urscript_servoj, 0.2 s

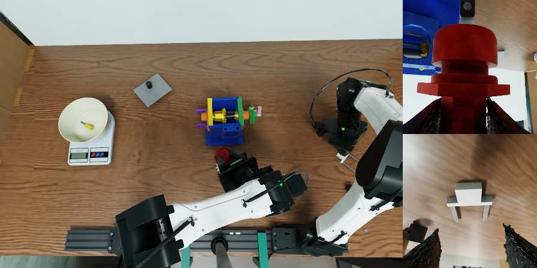R joints -15 118 81 -68 26 -61, 284 -409 60, -35 -36 -87, 74 -68 -2, 48. L joints -72 108 84 -78 -53 74, 229 -6 172, 72 38 -59, -47 88 0, 28. Camera 68 33 799, 34 4 -94, 0 -100 -4
servoj([-0.2643, 2.0568, 1.4211, -1.1950, 0.4590, -1.0591]) # right
rq_move(121) # right
servoj([-1.2606, 1.8816, 1.4611, -1.3558, -0.9293, 1.2963]) # left
rq_move(178) # left

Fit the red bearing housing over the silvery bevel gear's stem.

rq_move(123) # right
servoj([-1.2871, 1.9112, 1.4170, -1.3518, -1.0357, 1.2278]) # left
rq_move(255) # left
